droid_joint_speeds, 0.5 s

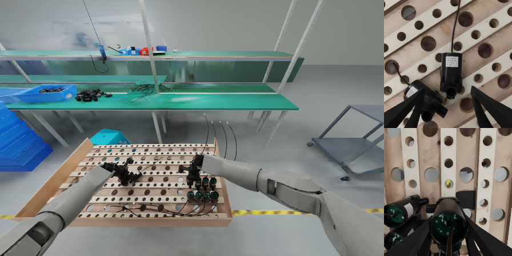R joints -55 -18 90 63 -17 -35 44, 589 67 120, -1 30 -95, 100 0 -1, 43. L joints 28 50 -44 -54 26 27 37, 625 508 97, 36 -22 -91, -53 -85 0, 71. Torso joints -195. Base. Camera 157 59 927, 77 0 -64, 0 -100 0

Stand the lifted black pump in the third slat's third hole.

[0.00, 0.00, 0.00, -0.01, 0.00, 0.02, 0.00, 0.64, 0.02, -0.03, -0.02, 0.05, -0.03, -0.01, 0.02, 0.20, 0.000, 0.000, 0.000, 0.000]
